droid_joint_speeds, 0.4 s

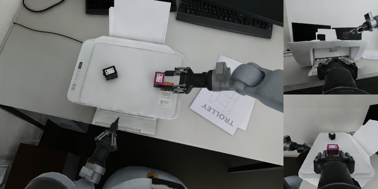R joints 28 56 -103 91 78 21 -32, 438 67 191, -4 92 -39, 100 4 0, 46. L joints 124 -74 -25 -108 -6 -36 -4, 289 194 83, 98 -19 -3, -19 -98 0, 0. Camera 86 53 994, 33 8 -94, 22 -98 0

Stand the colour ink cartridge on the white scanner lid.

[-0.07, 0.05, 0.00, -0.04, -0.03, 0.05, 0.05, 0.70, -0.07, 0.06, 0.08, 0.09, 0.01, -0.07, -0.09, 1.00]
